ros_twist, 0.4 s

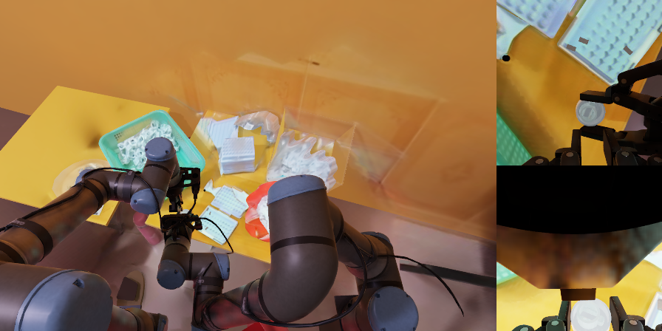R 372 183 40, 85 2 -53, 3 -100 0, 38. L 378 193 93, -6 0 -100, -100 -4 6, 23. Camera -92 -25 1046, 55 -2 -84, -4 -100 0

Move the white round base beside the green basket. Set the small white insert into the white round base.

right_twist: {linear: {x: -0.006, y: 0.000, z: -0.029}, angular: {x: 0.00, y: 0.00, z: 0.00}}
right_gripper: {position: 0.000}
left_twist: {linear: {x: 0.000, y: 0.000, z: 0.000}, angular: {x: 0.00, y: 0.00, z: 0.00}}
left_gripper: {position: 0.024}
